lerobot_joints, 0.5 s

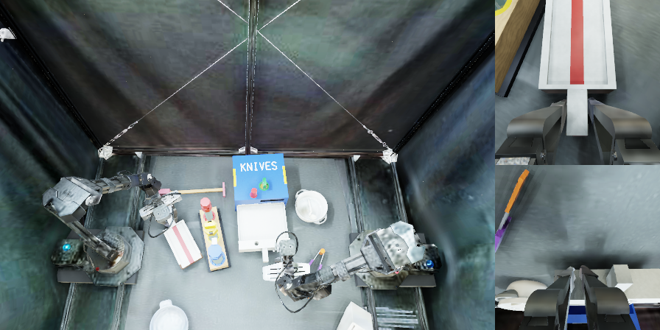R joints 20 15 27 -38 64 129, -9 -121 52, 57 5 -82, -8 100 1, 4. L joints 61 5 51 -36 56 146, 128 282 24, -46 -32 -83, -52 85 -4, 22. Camera -223 13 1228, 44 -1 -90, 1 -100 2
{"right_j1.pos": 20.3, "right_j2.pos": 15.1, "right_j3.pos": 26.5, "right_j4.pos": -37.7, "right_j5.pos": 63.8, "right_j6.pos": 129.2, "right_grip.pos": 7, "left_j1.pos": 61.2, "left_j2.pos": 4.8, "left_j3.pos": 50.9, "left_j4.pos": -35.8, "left_j5.pos": 55.7, "left_j6.pos": 145.5, "left_grip.pos": 36}

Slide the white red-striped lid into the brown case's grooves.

{"right_j1.pos": 20.2, "right_j2.pos": 15.1, "right_j3.pos": 26.5, "right_j4.pos": -37.7, "right_j5.pos": 63.9, "right_j6.pos": 129.2, "right_grip.pos": 6, "left_j1.pos": 61.5, "left_j2.pos": 4.9, "left_j3.pos": 52.5, "left_j4.pos": -35.5, "left_j5.pos": 56.2, "left_j6.pos": 145.9, "left_grip.pos": 0}
